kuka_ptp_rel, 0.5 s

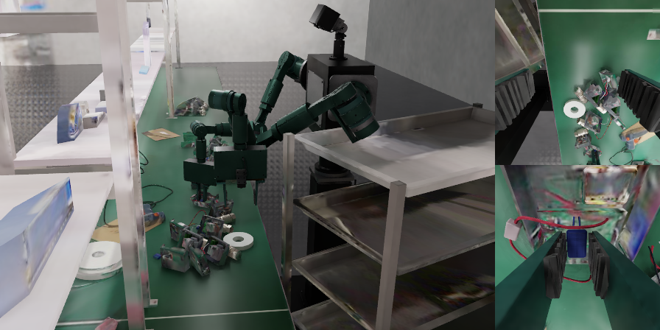R joints -59 103 99 -66 -14 95 132, 470 -157 39, 2 1 -100, -87 49 -1, 20. L joints -144 -103 56 -116 65 143 -33, 358 464 299, 0 -1 -100, 100 -1 0, 80. Camera 473 1775 891, -10 -93 -34, -99 10 0

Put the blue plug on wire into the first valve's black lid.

R: PTP_REL {A1 0.16, A2 -1.03, A3 -2.03, A4 -0.29, A5 2.15, A6 -0.08, A7 1.63}
R: GRIP(34.6)
